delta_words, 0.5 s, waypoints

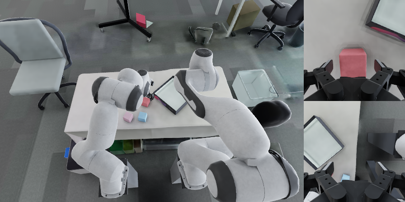R 199 806 505, -1 100 -2, 10 -2 -100, 85. L -78 1137 691, 2 100 0, 92 -2 -40, 85. Camera 1209, -2 86 51, 100 2 0

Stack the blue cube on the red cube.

L left 15 up 61 near 83 cw 41 tipleft 1 open 1
